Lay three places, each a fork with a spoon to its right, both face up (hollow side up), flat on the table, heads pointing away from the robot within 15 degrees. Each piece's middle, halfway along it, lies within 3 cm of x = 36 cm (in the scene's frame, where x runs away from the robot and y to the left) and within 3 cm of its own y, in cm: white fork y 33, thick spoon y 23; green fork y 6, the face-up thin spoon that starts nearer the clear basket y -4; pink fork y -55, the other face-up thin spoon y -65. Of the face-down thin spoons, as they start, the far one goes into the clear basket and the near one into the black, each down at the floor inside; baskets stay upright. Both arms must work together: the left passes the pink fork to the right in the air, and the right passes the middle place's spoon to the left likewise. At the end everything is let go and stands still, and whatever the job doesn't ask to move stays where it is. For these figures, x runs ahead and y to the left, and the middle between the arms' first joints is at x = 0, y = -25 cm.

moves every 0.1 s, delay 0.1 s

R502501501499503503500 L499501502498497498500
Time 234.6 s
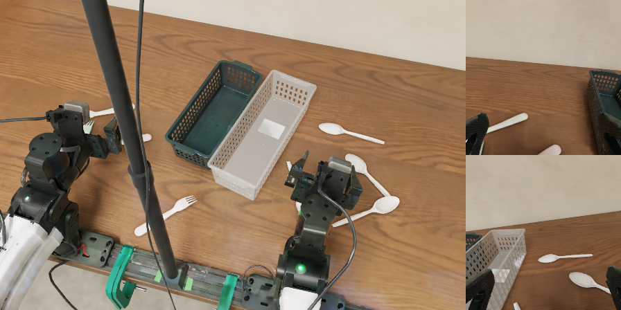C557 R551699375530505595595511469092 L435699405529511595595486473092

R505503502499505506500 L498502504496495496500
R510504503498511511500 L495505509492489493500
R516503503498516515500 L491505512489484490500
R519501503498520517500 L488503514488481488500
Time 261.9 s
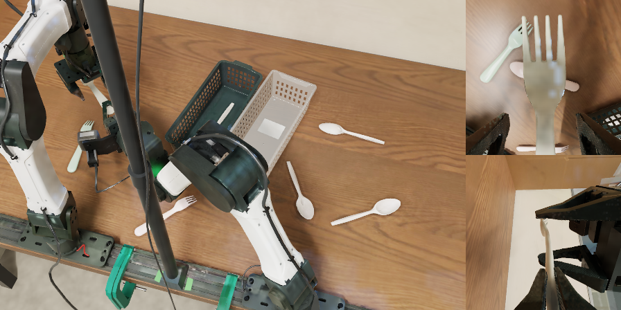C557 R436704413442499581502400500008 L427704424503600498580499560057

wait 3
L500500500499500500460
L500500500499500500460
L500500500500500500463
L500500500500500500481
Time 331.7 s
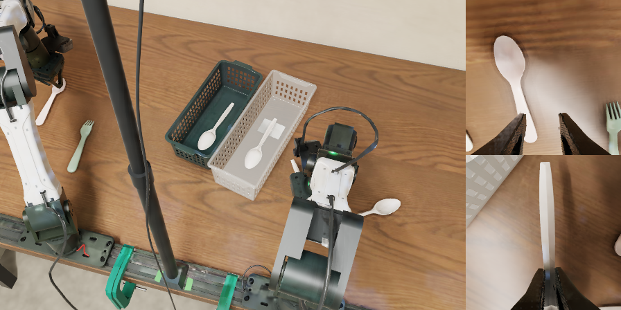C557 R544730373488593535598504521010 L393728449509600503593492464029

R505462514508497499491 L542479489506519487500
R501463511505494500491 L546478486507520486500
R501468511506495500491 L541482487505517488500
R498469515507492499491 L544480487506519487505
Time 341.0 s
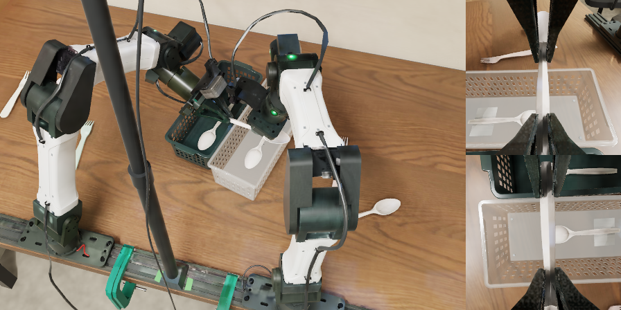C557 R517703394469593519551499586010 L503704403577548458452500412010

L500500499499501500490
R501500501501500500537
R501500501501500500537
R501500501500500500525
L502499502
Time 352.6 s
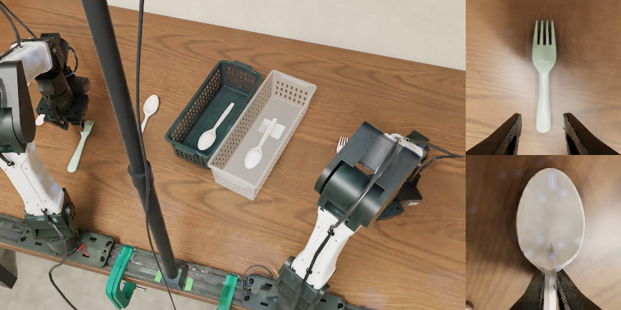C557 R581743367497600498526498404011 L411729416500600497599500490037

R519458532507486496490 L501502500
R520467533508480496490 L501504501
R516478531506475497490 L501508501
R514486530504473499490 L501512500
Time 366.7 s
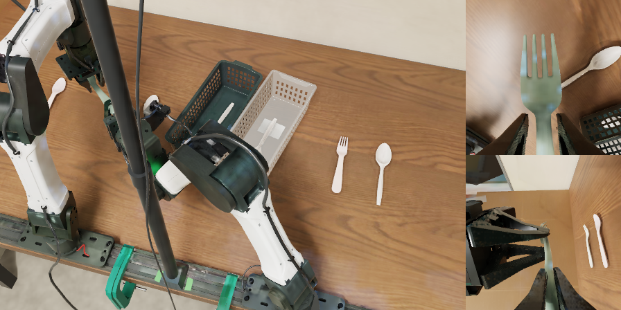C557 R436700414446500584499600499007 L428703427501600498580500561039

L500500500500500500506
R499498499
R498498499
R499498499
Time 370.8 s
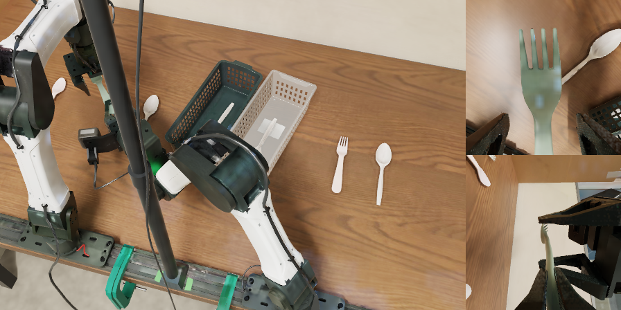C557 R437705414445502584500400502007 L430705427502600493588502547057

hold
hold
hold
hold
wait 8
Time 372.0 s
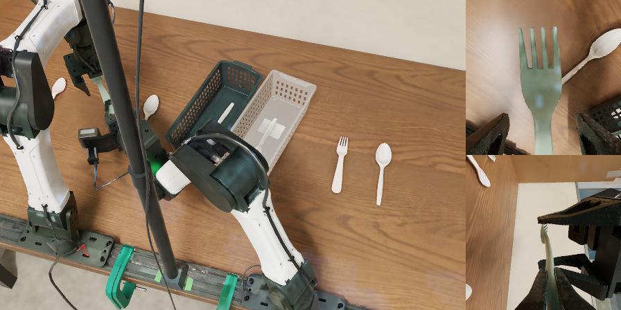C557 R437705414445502584500400502007 L430705427502600494588501547057

hold
hold
L500500500500500500460
L500500500500500500460
L500500500500500500463
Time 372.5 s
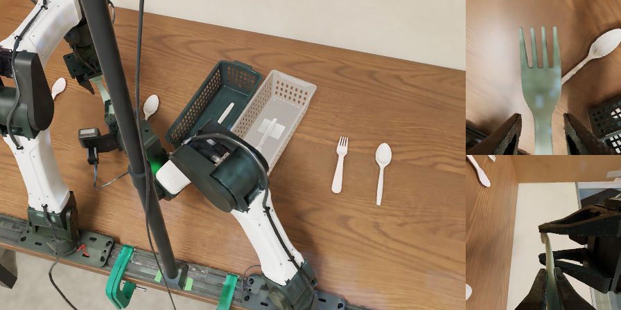C557 R437705414445502584500400502007 L430705427502600494588501547028

L500500500500500500481
L500500500500502500486
L500500500500503500486
L500500500500503500486
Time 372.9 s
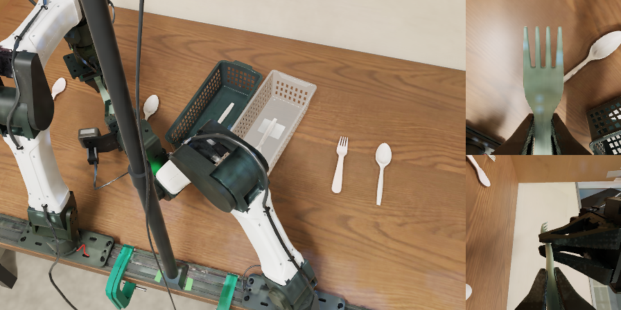C557 R437705414445502584500400502007 L431705427502600494587501549014

R500500500500500500540
R500500500500500500540
R500500500500500500537
R500500500500500500513
R500500500500500500506
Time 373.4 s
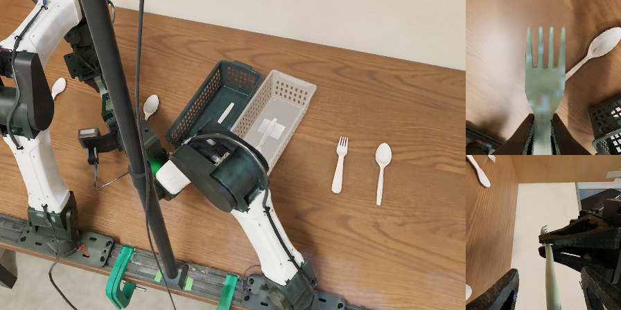C557 R437705414445502584500400502054 L431705427502600494589501546014

hold
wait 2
R505498492
R510496485
R517493473500500500490 L495500508
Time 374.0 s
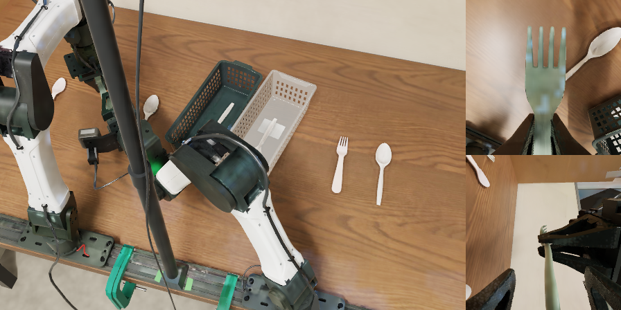C557 R438705414445502584500400502057 L431705427502600494589501546014

R521488466500500500490 L491501516
R517487468500500500494 L490501520
R517489466 L487512525499504500490
R520492465 L483522527498509501490
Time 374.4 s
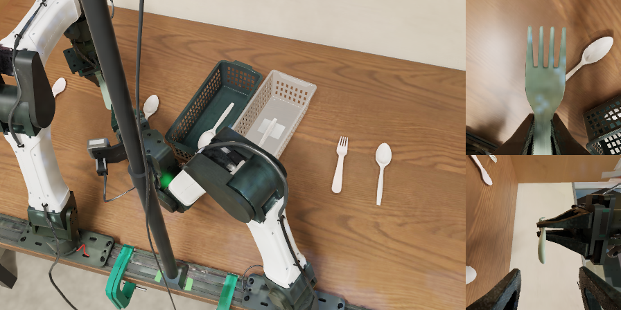C557 R444702405445502583500400502048 L430703431503600496588499547014

R519495468 L484523524498510501490
R511496480 L487528522499516502490
R505500491 L489532519500521502490
R503503495 L490539515499526503490
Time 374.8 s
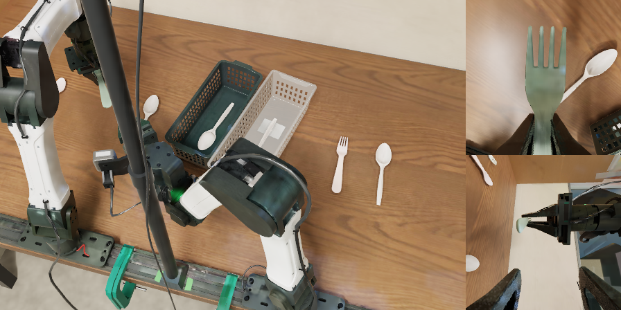C557 R449699397445501583500400502048 L428710439502600498594498535014

R502504495 L489546507496527504490
R502504495 L490549504495528505490
R501503495 L490549503496529505490
R501502496 L491548501496529505490
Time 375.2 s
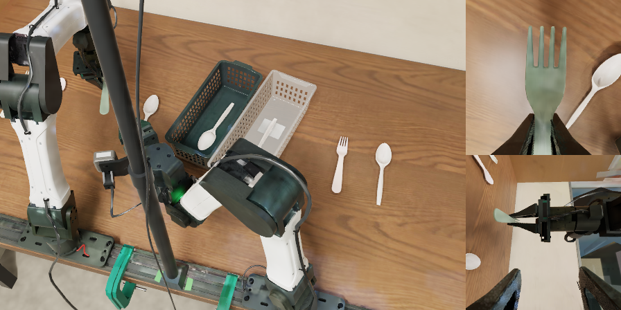C557 R449700396445502583500400502048 L428722442500600500599500510014

R501499498 L492546499496528505490
L493537498496522504490
L493532497495516504490
L494529498496511503490
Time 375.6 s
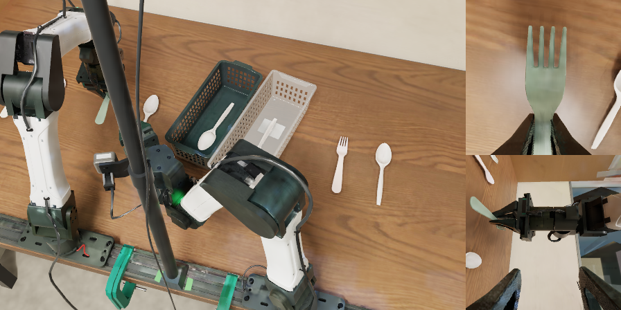C557 R449700396445502584500400502048 L427732442497600500599503489014

L494529498496508503490
L494527496495507503490
L494525496496506503490
L494523497496505502490
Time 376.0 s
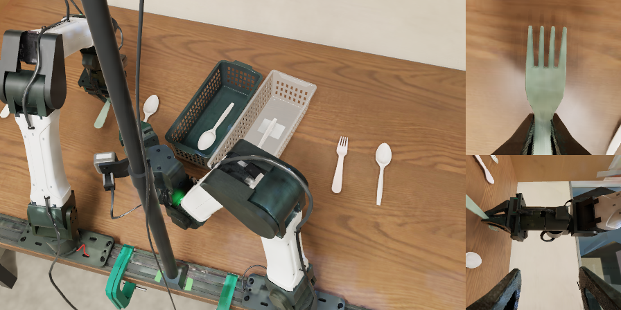C557 R449700396445502584500400502048 L427736442497600501599503483014

L495522497496504502490
L495523497496504502490
L495523496496504502490
L495520496496504502490
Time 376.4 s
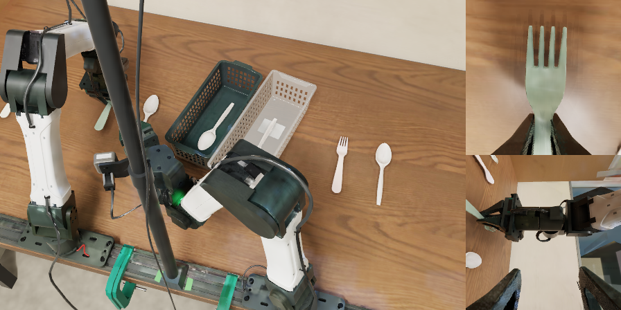C557 R449700396445502584500400502048 L427739442497600501598504481014

L495516496496503502490
L495514496496502502490
L495514496496502502490
L495514497496502502490
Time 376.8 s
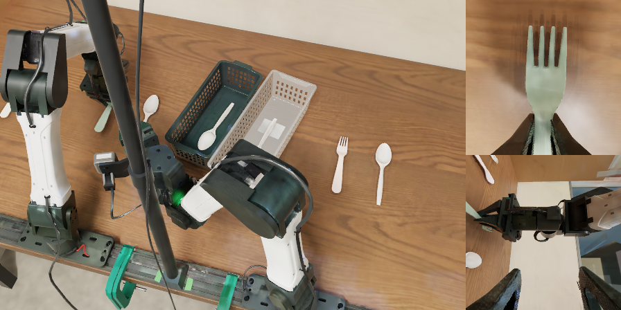C557 R449700396445502584500400502048 L427740442497600501598504480014

L495514496496502502490
L495511497497502502490
L497505499
L498502500
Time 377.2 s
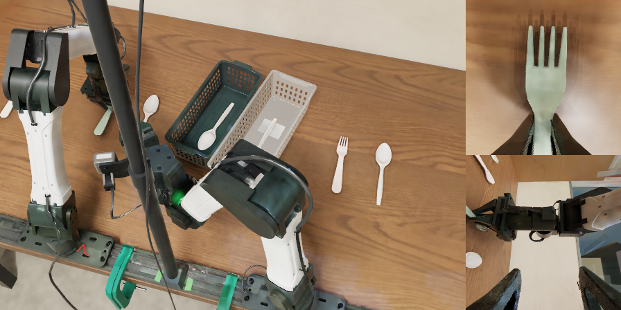C557 R449700396445502584500400502048 L426743441495600498598504478014

hold
hold
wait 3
L500500500500499500514
L501500500500499500514
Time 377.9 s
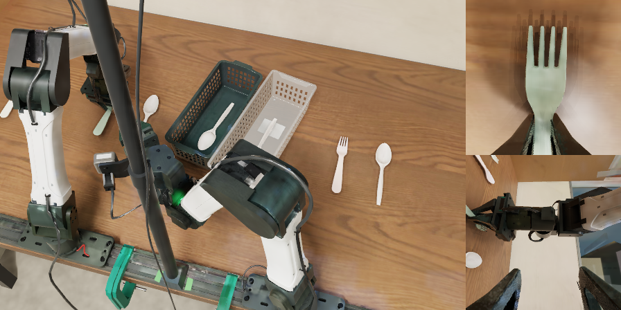C557 R449700396445502584500400502048 L426743441494600498597505477014

L500500500500499500511
hold
hold
hold
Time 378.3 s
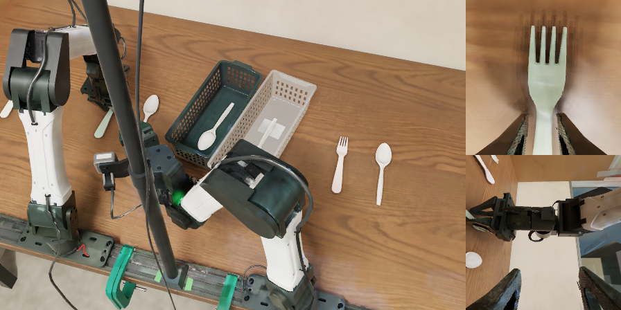C557 R449700396445502584500400502048 L426743441494600498597505477026

L501490500
L500479500
L500459502501500500509
L501439508504500499509
L502425514507500499514
L502417515509500499510
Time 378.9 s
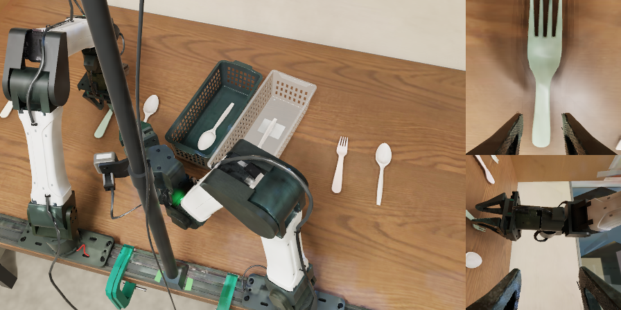C557 R449700396445502584500400502048 L426733438493599490597504477040

L502417514510499499505
L501420510509499499500
L501442508508500499500
L501463507508500499500
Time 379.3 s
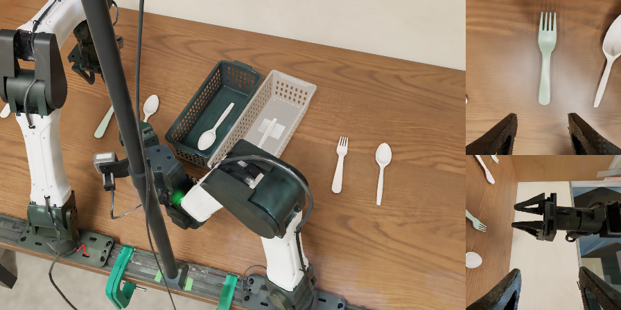C557 R449700396445502584500400502048 L426714441494599492597504477044

L500479503506500499500
L500482500504500499500
L500482500504500499500
L500482501505500499500
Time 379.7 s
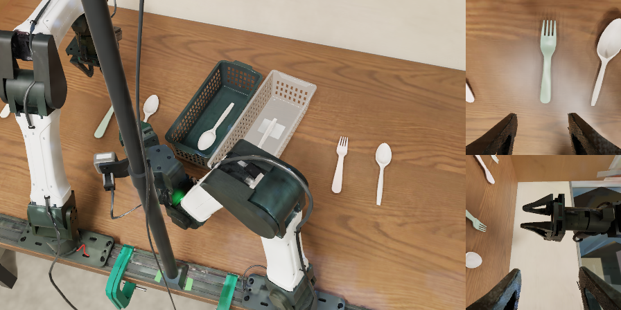C557 R449700396445502584500400502048 L426711441494600494597505477044

L500483502505500499500
L500487501504500499500
L500493501
L500499500
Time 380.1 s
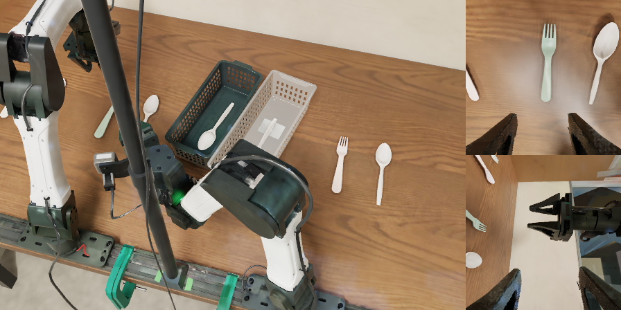C557 R449700396445502584500400502048 L426707442494600498597505477044

hold
hold
hold
hold
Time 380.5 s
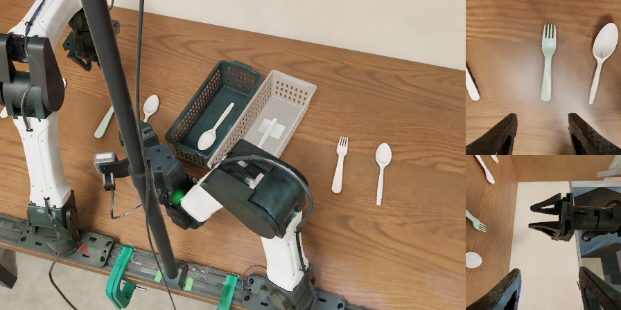C557 R449700396445502584500400502048 L426707442494600498597505477044

hold
hold
hold
hold
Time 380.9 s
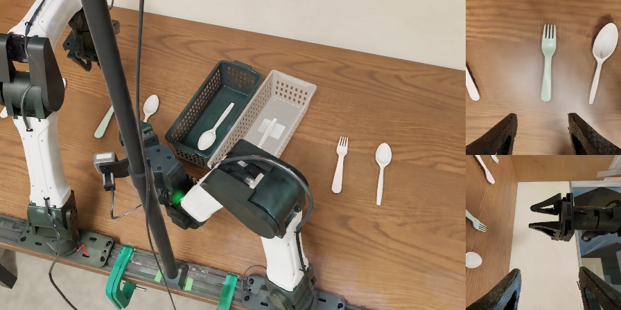C557 R449700396445502584500400502048 L426707442494600499597505477044

hold
hold
hold
hold
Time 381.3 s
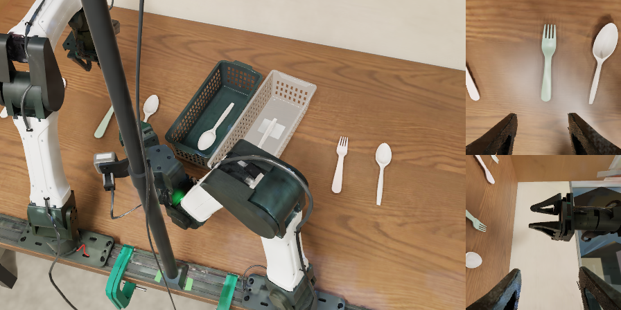C557 R449700396445502584500400502048 L426707442494600499597505477044

done
